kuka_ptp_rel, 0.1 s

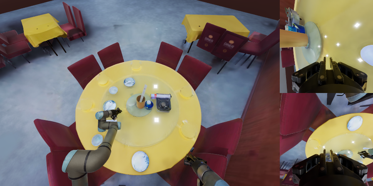R joints 45 -128 111 -95 -71 -41, 369 -303 407, 46 1 -89, -1 100 0, 19. L joints 92 -43 84 -164 -119 -51, 811 280 49, 48 -47 -74, -52 53 -67, 17. Camera 312 24 1224, 55 3 -83, 5 -100 0

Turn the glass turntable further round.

R: GRIP(19.7)
L: PTP_REL {A1 -0.50, A2 -0.63, A3 1.32, A4 -1.28, A5 1.06, A6 -1.55}
L: GRIP(17.4)
